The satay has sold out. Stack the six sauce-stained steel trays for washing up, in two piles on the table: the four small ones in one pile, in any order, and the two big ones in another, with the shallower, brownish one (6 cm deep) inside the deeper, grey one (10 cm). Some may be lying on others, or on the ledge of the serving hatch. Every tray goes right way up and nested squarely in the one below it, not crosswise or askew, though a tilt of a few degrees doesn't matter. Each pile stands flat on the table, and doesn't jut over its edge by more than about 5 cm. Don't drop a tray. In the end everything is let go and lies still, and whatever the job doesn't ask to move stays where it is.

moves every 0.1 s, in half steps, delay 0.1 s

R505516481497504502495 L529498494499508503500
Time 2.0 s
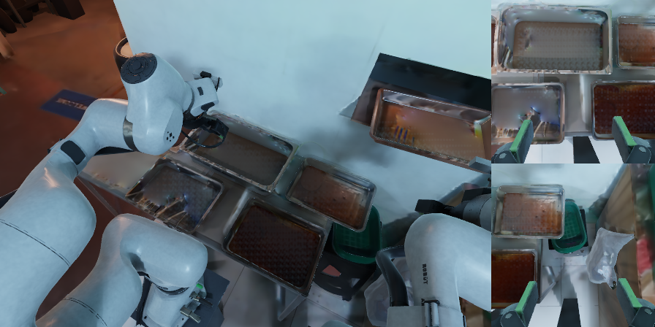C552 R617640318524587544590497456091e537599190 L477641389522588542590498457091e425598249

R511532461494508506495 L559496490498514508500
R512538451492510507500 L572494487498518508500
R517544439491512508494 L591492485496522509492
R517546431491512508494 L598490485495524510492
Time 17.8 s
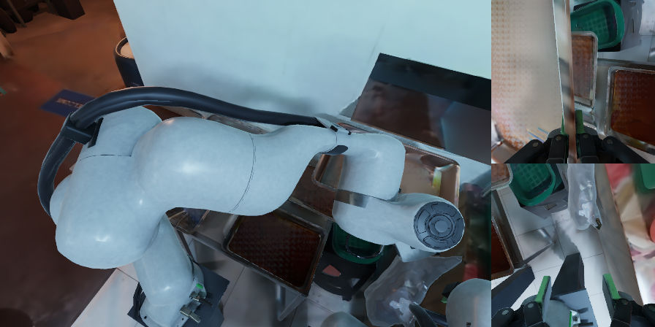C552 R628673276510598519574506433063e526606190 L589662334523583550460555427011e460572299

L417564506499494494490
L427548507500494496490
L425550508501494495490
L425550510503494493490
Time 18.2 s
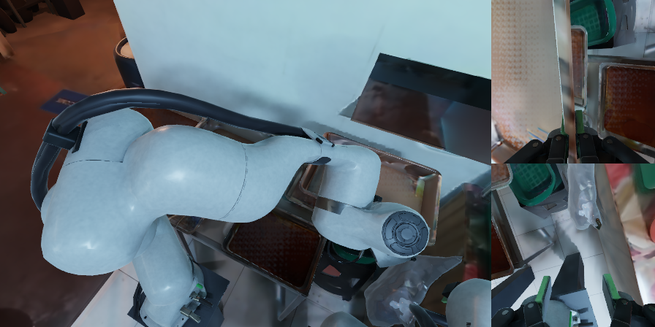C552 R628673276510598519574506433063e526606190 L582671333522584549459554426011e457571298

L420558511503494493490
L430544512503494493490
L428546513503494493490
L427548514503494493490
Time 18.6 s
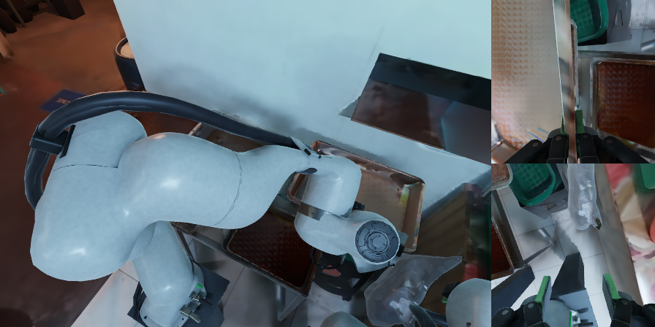C552 R628673276510598519574506433063e526606190 L575680332522585548459553426011e455571296

L421556512505496492490
L433542512505494492490
L429544510503494493490
L428546508503494493490
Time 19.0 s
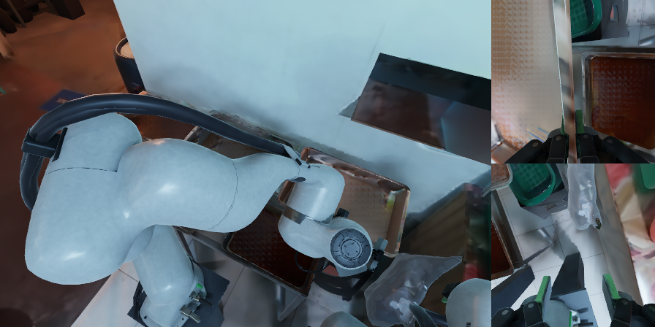C552 R628673276510598519574506433063e526606190 L567689332522585548458553426011e454571295

L424554509503494493490
L433540510505494492490
L432544508503494493490
L431546506505494492490
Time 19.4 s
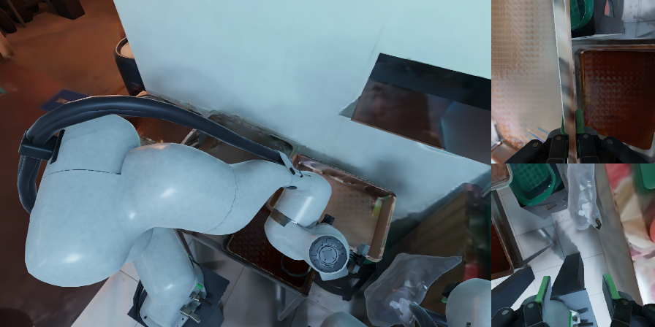C552 R628673276510598519574506433063e526606190 L559699332523585547457552427011e454571295

L426556505503494493490
L438542505503494493490
L437548503501494495490
L436552501501494495490
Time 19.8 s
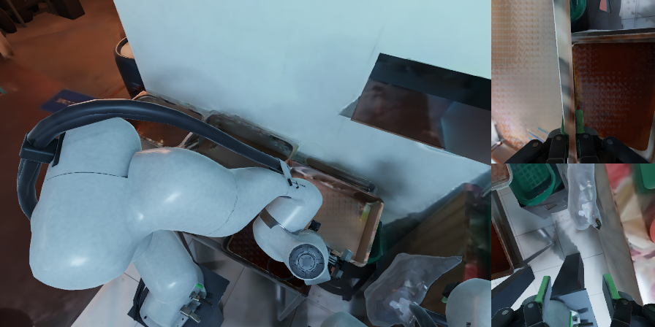C552 R628673276510598519574506433063e526606190 L552706332524585548457553427011e456572294

L432564499501492495490
L442552497500492496490
L443556495498492497490
L442560493498492497490
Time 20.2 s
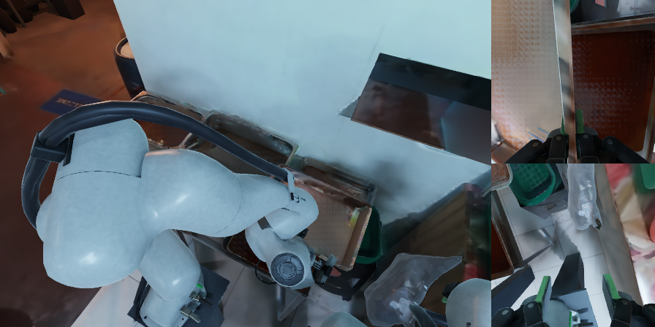C552 R628673276510598519574506433063e526606190 L544714331524584548456554428011e459572296

L437568491500492496490
L448556494498492497490
L445560494501492497490
L444562496502490496490
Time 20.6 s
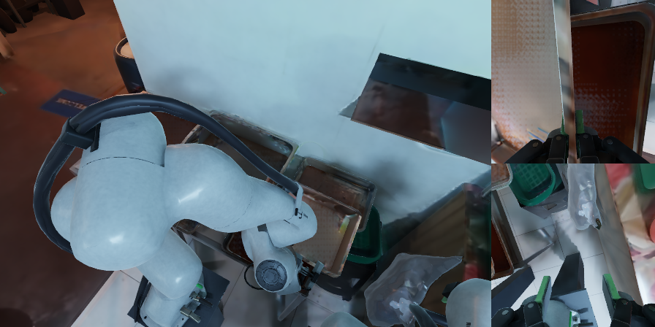C552 R628673276510598519574506433063e526606190 L537724328525585547456553428011e466572302

L439570495502490496490
L449556496501490497490
L449558493501492497490
L452556494502492496490
